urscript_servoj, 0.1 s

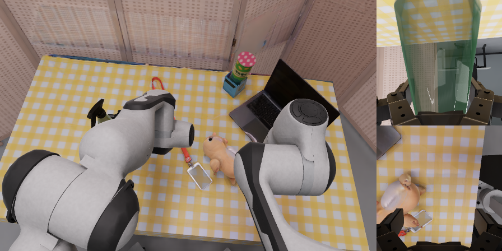R joints 1 -39 1 -153 1 112 46, 326 -237 300, -3 0 -100, -100 -1 3, 85. L joints -38 18 16 -132 68 105 -13, 498 278 177, 20 92 -33, -98 21 0, 62. Camera 57 -24 1094, 45 1 -89, 6 -100 1
servoj([0.0184, -0.6884, 0.0132, -2.6790, 0.0121, 1.9580, 0.7982]) # right
rq_move(0) # right
servoj([-0.6614, 0.3099, 0.2756, -2.3011, 1.1886, 1.8385, -0.2182]) # left
rq_move(70) # left

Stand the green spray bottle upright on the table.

servoj([-0.6585, 0.3290, 0.2750, -2.2933, 1.1888, 1.8444, -0.2257]) # left
rq_move(190) # left
